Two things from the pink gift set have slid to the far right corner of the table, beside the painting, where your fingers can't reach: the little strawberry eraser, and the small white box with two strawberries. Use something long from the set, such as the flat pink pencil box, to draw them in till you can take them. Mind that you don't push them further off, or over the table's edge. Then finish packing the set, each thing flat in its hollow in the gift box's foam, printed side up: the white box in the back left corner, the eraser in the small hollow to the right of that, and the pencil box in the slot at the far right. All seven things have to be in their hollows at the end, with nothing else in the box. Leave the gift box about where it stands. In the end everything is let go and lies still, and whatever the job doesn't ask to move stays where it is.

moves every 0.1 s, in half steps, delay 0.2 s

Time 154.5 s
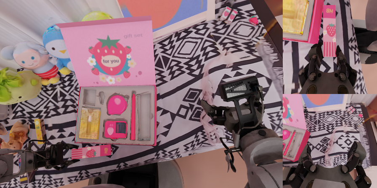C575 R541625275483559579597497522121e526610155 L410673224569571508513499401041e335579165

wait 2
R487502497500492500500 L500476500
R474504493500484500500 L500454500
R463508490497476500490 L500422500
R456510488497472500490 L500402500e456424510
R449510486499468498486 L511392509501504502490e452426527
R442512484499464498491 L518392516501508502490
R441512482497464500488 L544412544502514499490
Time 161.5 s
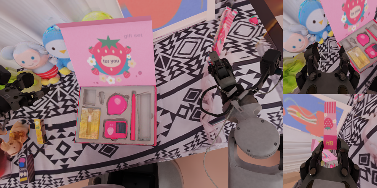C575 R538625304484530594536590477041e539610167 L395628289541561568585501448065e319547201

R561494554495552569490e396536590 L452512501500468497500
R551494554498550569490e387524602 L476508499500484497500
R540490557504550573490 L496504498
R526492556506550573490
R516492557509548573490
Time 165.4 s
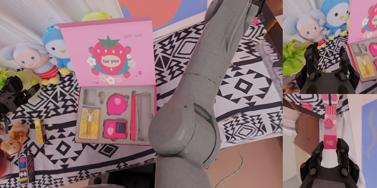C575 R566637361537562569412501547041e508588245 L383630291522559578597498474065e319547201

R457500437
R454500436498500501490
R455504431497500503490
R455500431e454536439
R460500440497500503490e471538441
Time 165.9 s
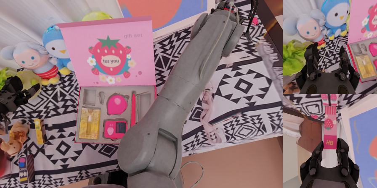C575 R556637346537565566412501548041e492596235 L383630291522559578597498474065e319547201

R469502448
R485500473
R492502491
hold
hold
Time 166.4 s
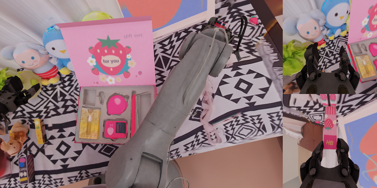C575 R549637334536567565413500548041e484601225 L383630291522559578597498474065e319547201

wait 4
R506480510
R512460521
R538448536506500498490
R556450542510498494490e569510523
R583478537515498490490e584522510
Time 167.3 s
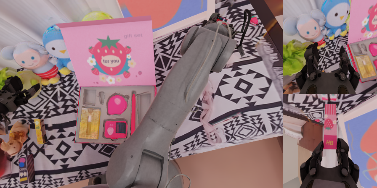C575 R550633337536567565412500548041e487601227 L383630291522559578597498474065e319547201

R601504530517498486490
R606524523517498489490
R603524523517498489490
R603520526517498489490
R600522526515498490490
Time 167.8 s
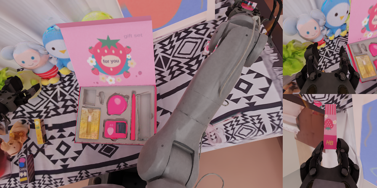C575 R570630346538552576411500545041e504603230 L383630291522559578597498474065e319547201

R584526532503500497490
R565530537493500504490
R543518542485500507490
R534516537481502508490
R515500518481502511490
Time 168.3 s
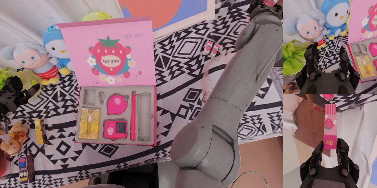C575 R589638354538549578410501543041e522597237 L383630291522559578597498474065e319547201

R505488496481500511490
R493490480485500507490
R486492470491500505490
R477498460
R475502451
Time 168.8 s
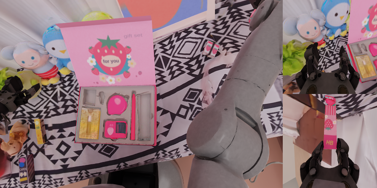C575 R590638355534564569410501543041e527588243 L383630291522559578597498474065e319547201

R472504445498502501490
R471504443497504503490
R474502454
R476502462497502503490
R486502478
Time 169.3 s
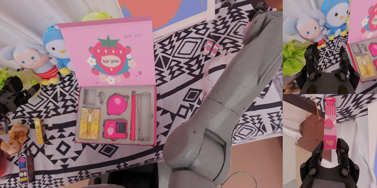C575 R584637343534566567410501544041e516599235 L383630291522559578597498474065e319547201

R496500493
hold
hold
hold
R492500484498504501490
R480500467497506503490
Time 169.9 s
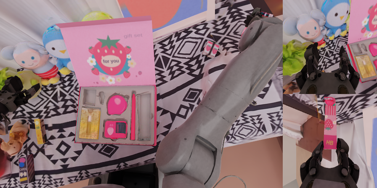C575 R582638339534567566411501545041e512602232 L383630291522559578597498474065e319547201

R470502458495506504490
R469504453495508504490
R465502451497512503490
R460502450498514501490
R453502450498514501490
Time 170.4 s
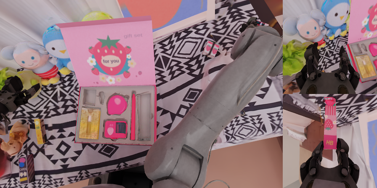C575 R577638330536570561414501550041e504605228 L383630291522559578597498474065e319547201

R452502449497514503490
R449500451497516503490e466520450
R449500451498516501490e475522445
R449502451497514500490
R449502451498516501490
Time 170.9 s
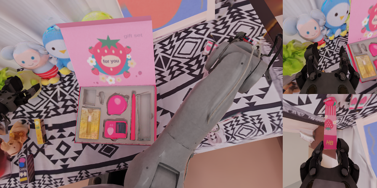C575 R566637316544572554422501563041e492608218 L383630291522559578597498474065e319547201

R449502464500516503490e478510458
R456502472500514503490e496514461
R480500485
R495500497
hold
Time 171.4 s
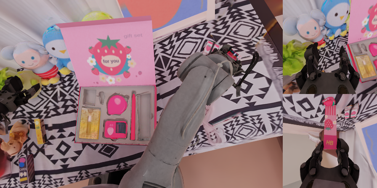C575 R556638307550573547431501573041e486611209 L383630291522559578597498474065e319547201

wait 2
R492498494498510501490
R483498486497518503490
R467498489498522507490e500500503
R464498488498524507490e507502502
R475498489497520503490
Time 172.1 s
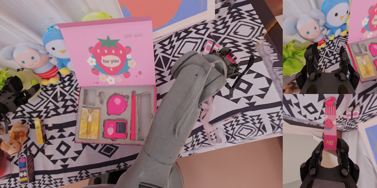C575 R554638304553574540439501579041e485610209 L383630291522559578597498474065e319547201

R478500490497516505490
R482498497498508504490e507500505
R491498502e513506500
hold
hold
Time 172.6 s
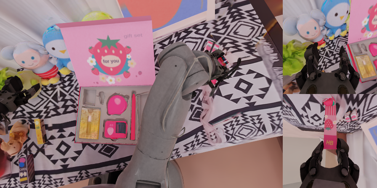C575 R548637301556577531451501587041e485610210 L383630291522559578597498474065e319547201

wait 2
R509478505
R519456510
R526442512500484487490
R525446511495470475490
R513470503490452464490e549534443
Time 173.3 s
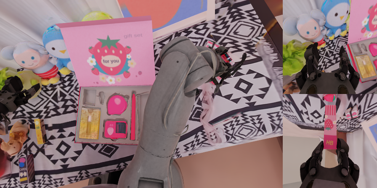C575 R550632302556577531448502586041e488610210 L383630291522559578597498474065e319547201

R503486497490438454490e562542412
R503500487486432446490
R501502486485432448490
R500502487485432448490
R500498487486430446490
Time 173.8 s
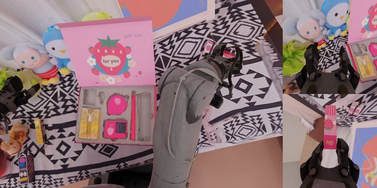C575 R551626304559559556420533549041e501617195 L383630291522559578597498474065e319547201

R498500486485430445490
R500502484484432443490
R492508481481436440490e609464427
R489510478483438436490e606452437
R480518470482442435490
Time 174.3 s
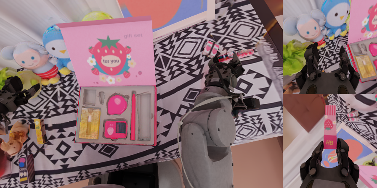C575 R548626302538543582433574492041e527615172 L383630291522559578597498474065e319547201

R476526465481446430490
R465530464481448427490
R462532461480450426490
R459534461481448427490
R459534461481448427490
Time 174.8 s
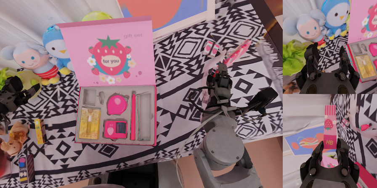C575 R541632294520539590501592460041e552600162 L383630291522559578597498474065e319547201

R459542454481448427490e560436515
R453546448482448429490e549444519
R453562432483450430490
R450570422483450430490
R452582415482452435490
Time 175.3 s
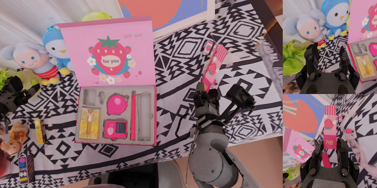C575 R530643282507545589572559465041e568585165 L383630291522559578597498474065e319547201

R453580416484456440490
R460572427487462451490
R462564436490468456490
R478554461494480471490e485526494
R485550479497490487490
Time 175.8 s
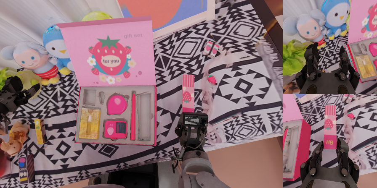C575 R520662261499555584600507496041e572581170 L383630291522559578597498474065e319547201

R498540494
R497536500
R500516506
R498502504
hold
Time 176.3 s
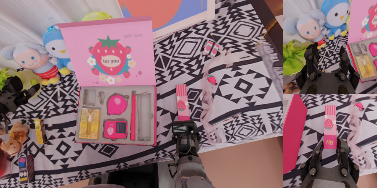C575 R518673257499557582600497503041e569586169 L383630291522559578597498474065e319547201

hold
R500502500498500501522
R500502500498500501522
R500502500498500501518
hold
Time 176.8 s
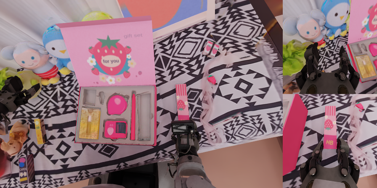C575 R517673257499557582600497504051e569587169 L383630291522559578597498474065e319547201

hold
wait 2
R500500516489500499500
R500500531476500499500
R498496554463502500500
R500500500500500500500
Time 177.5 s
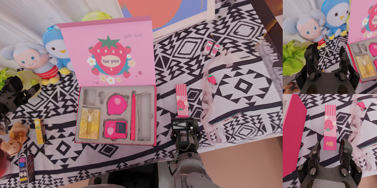C575 R518673259499559581600497503061e569586170 L383630291522559578597498474065e319547201

R500500500
R499488517
R496488511
R497494503
R497494503
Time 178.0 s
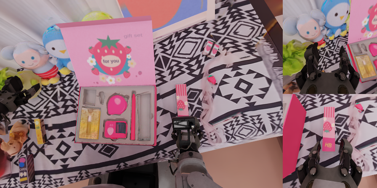C575 R518672259500559581600497503062e569586170 L383630291522559578597498474065e319547201

R498496504
hold
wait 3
R497492513489500499500
R495484528479502500500
R495484554467502501500
